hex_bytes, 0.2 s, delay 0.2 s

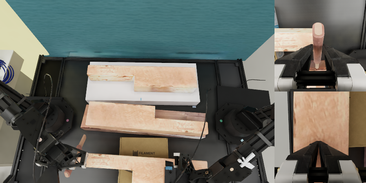R 115 756 -48, -50 87 3, 6 1 100, 0. L -239 689 -11, -3 97 -24, -100 -2 5, 17. Camera 915, 0 94 35, 100 0 0

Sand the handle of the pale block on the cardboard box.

85881C74B8167F67FAFFF7EB7EB72A8317F2810FFF
